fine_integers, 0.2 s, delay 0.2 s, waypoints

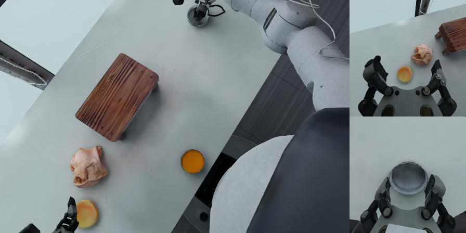R 476 -553 15, 21 5 -98, 26 -96 0, 94. L 458 342 226, 80 -23 -56, -28 -96 -1, 121. Camera 249 3 917, 8 -13 -99, -85 -53 0
47588,-55291,1540,-30693,-4131,-3311,9445,45846,34174,22610,26367,-3878,14049,12060

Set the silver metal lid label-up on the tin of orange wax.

47211,-55245,2354,-30739,-4154,-3080,7822,45186,32957,22384,26367,-3878,14049,12060
